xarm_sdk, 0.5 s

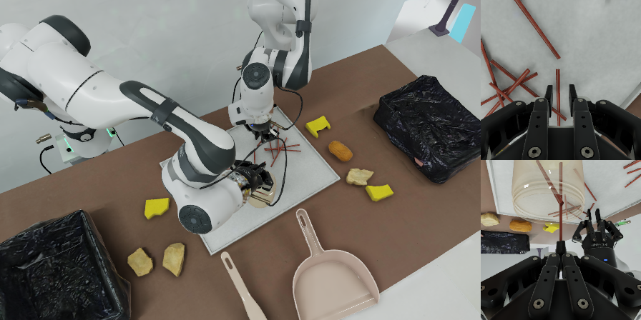R 518 37 151, -40 71 -58, -88 -48 3, 2. L 354 131 26, -9 15 -99, -88 -47 1, 23. Camera 906 -237 961, -46 24 -85, 46 89 0
right.set_servo_cartesian([517.6, 36.7, 150.7, 177.5, 54.2, -63.4])
right.set_gripper_position(20)
left.set_servo_cartesian([353.6, 131.3, 25.9, 179.5, 9.9, -61.9])
left.set_gripper_position(220)

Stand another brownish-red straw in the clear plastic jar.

right.set_servo_cartesian([518.3, 32.8, 132.4, 179.8, 54.2, -61.1])
right.set_gripper_position(0)
left.set_servo_cartesian([358.4, 127.3, 16.7, 179.6, 10.0, -61.7])
left.set_gripper_position(215)
